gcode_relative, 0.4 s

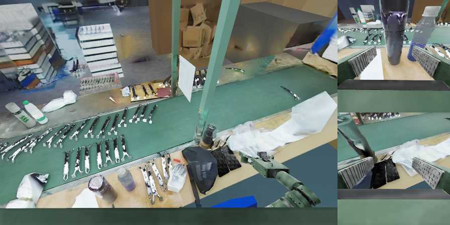R 491 -426 215, 75 -1 -66, -2 -100 0, 85. L 249 306 148, 89 29 -36, 31 -95 0, 83. Base. Camera 114 1 938, 68 0 -73, 0 -100 0

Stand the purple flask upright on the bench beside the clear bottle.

M2
